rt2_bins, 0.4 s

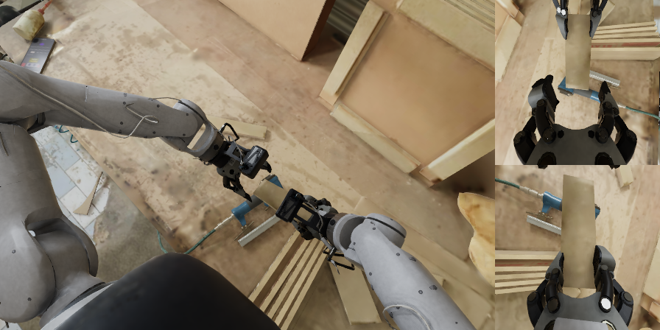R 406 2 141, 2 58 -81, 98 16 14, 54. L 385 127 162, 18 -80 -57, -98 -16 -9, 78. Camera 205 4 915, 25 22 -94, 66 -75 0

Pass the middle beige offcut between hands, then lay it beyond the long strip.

0 128 128 128 128 128 128 227 132 105 112 128 128 128 89
